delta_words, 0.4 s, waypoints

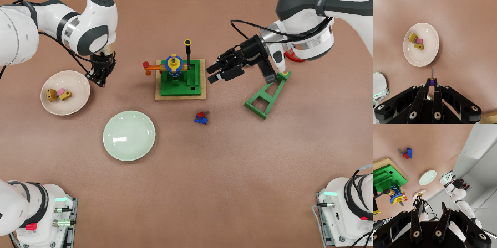R 60 757 420, -86 41 -31, 2 -57 -82, 60. L -337 938 494, -27 94 -23, 54 34 77, 17. Camera 1039, -2 94 33, 100 2 0

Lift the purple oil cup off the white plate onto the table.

R right 0 close 1 L right 25 down 72 away 13 tipnear 6 cw 4 tipleft 2 close 17
